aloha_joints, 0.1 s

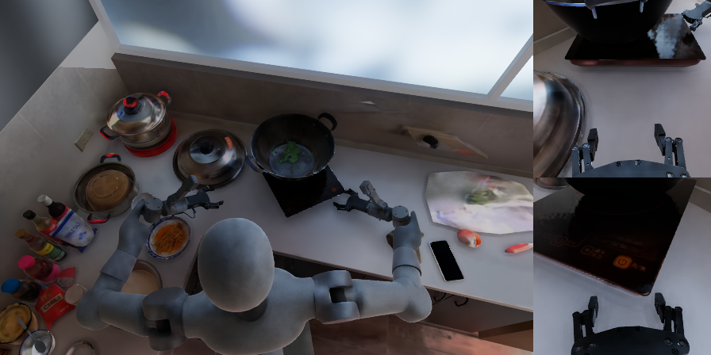R joints 1 59 -8 -62 45 -10 63, 458 -405 20, 63 68 -37, 73 -68 0, 70. L joints -36 56 45 -94 -46 19 -42, 482 121 113, 38 -82 -43, -91 -42 0, 69. Camera -155 -46 1235, 53 -4 -85, -11 -99 -3
[-0.629, 0.969, 0.778, -1.647, -0.809, 0.334, -0.733, 0.99, 0.019, 1.021, -0.143, -1.077, 0.779, -0.171, 1.097, 1.00]

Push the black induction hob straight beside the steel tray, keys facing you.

[-0.629, 0.969, 0.778, -1.647, -0.809, 0.334, -0.733, 1.00, 0.033, 1.025, -0.176, -1.086, 0.785, -0.172, 1.074, 1.00]
